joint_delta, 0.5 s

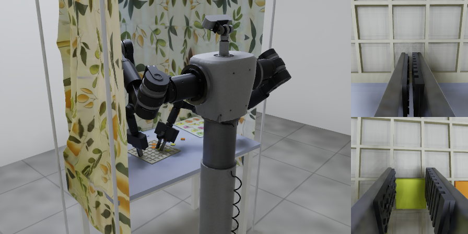R joints 137 -93 -135 -73 48 86 -48, 409 57 26, 5 48 -88, 99 10 10, 25. L joints -28 100 77 -104 146 11 103, 424 181 21, 3 -24 -97, -99 -10 0, 3. Camera -1028 1153 875, 72 -61 -34, -65 -76 0

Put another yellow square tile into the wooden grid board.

R493505499493499498502495 L500500500500500500500498
